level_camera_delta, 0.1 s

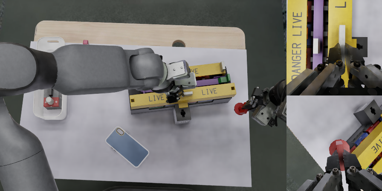R 306 1049 245, -31 95 1, -84 -28 47, 9. L 124 1084 299, 42 91 5, 12 -1 -99, 8. Camera 1230, 0 97 26, 100 0 0

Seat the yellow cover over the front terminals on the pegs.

R500500500500500500491 L498505500500500501492
